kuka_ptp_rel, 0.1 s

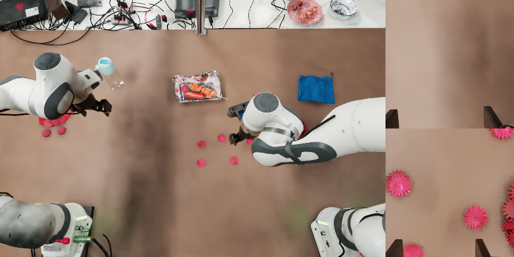R joints 24 10 21 -142 -8 152 31, 330 -179 85, 0 1 -100, 33 -94 -1, 75. L joints -14 -13 -2 -151 0 138 -17, 400 416 181, 0 0 -100, 1 -100 0, 87. Camera -2 4 1070, 36 3 -93, 2 -100 -2

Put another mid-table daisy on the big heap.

R: PTP_REL {A1 2.53, A2 1.92, A3 0.00, A4 2.24, A5 -0.93, A6 -0.61, A7 3.14}
L: GRIP(87.9)
